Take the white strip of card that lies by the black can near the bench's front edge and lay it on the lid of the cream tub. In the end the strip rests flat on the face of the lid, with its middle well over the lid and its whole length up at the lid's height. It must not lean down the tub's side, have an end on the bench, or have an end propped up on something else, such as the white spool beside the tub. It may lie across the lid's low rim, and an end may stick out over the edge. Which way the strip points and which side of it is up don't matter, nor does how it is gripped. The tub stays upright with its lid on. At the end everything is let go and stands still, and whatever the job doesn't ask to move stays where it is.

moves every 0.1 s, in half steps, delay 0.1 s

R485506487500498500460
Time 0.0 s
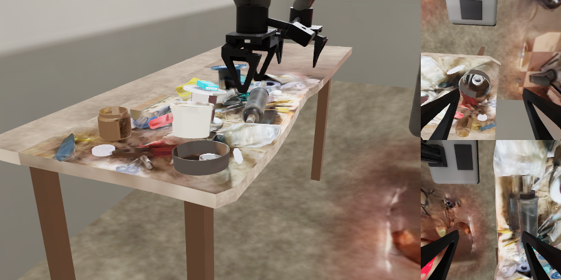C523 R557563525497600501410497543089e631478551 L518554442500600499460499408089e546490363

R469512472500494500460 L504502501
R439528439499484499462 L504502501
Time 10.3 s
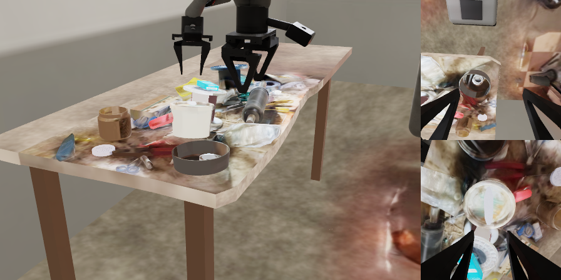C523 R488567520495598482400494495046e580497532 L518554442500600500460500408089e546490363

R503496500
R504496498
R503496500
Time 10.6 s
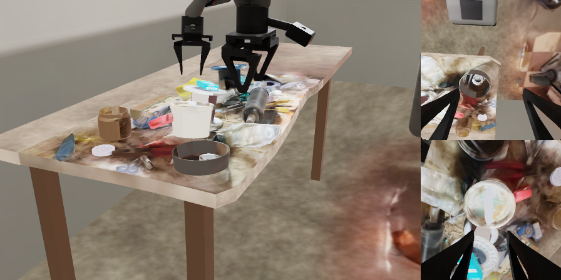C523 R488567520495598482400494495046e580497532 L518554442500600500460500408089e546490363

hold
hold
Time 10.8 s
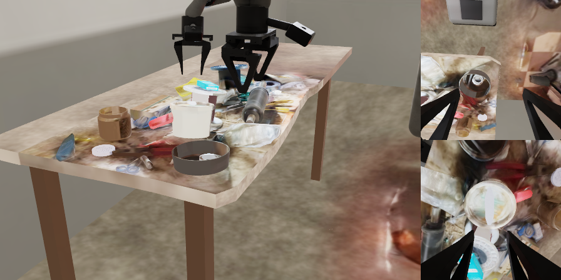C523 R488567520496598482400495495046e580497532 L518554442500600500460500408089e546490363

hold
hold
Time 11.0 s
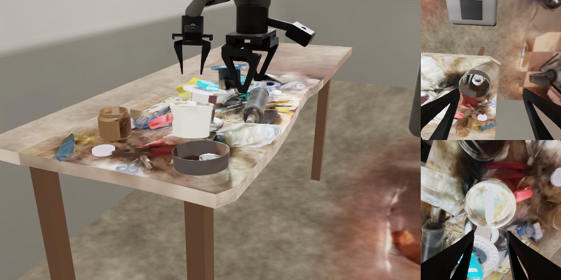C523 R488567520496598482400495495046e580497532 L518554442500600500460500408089e546490363

hold
hold
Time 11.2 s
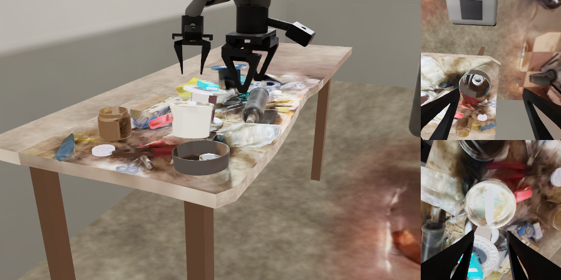C523 R488567520496598482400495495046e580497532 L518554442500600500460500408089e546490363

hold
hold
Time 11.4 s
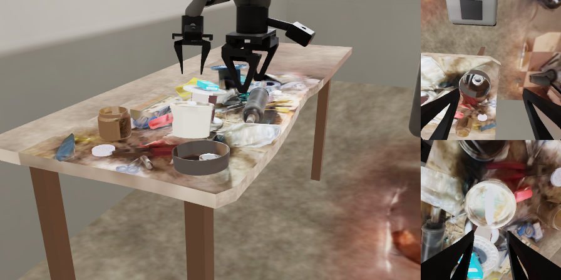C523 R488567520496598482400495495046e580497532 L518554442500600500460500408089e546490363

hold
hold
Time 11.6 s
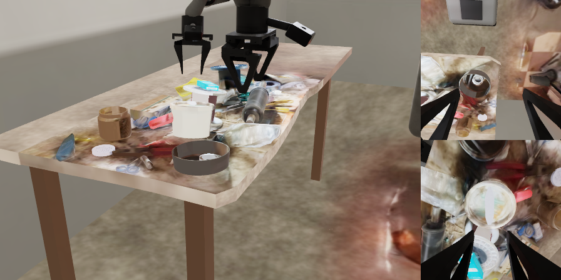C523 R488567520496598482400495495046e580497532 L518554442500600500460500408089e546490363

hold
hold
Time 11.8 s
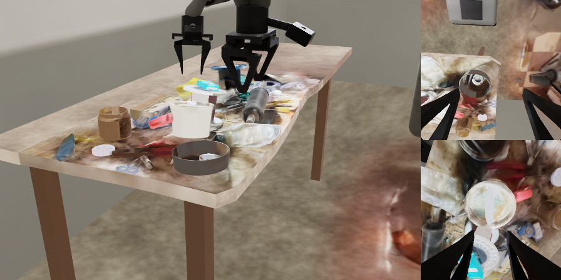C523 R488567520496598482400495495046e580497532 L518554442500600500460500408089e546490363

hold
hold
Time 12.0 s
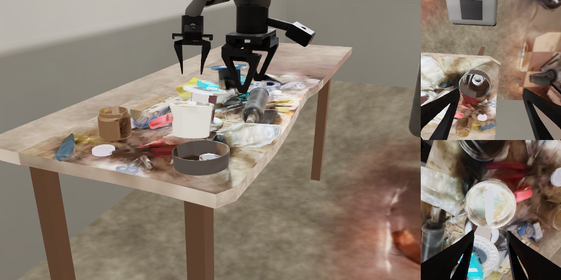C523 R488567520496598482400495495046e580497532 L518554442500600500460500408089e546490363

done
